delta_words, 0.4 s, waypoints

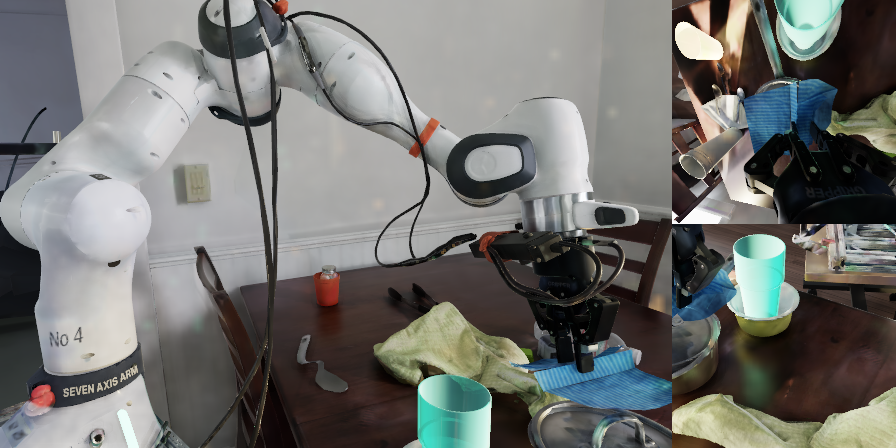R 305 300 512, 7 97 -23, -24 24 94, 30. Camera 475, -1 20 98, 100 4 0

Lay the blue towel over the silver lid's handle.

R right 18 down 17 near 14 tipnear 1 cw 4 tipleft 1 close 30
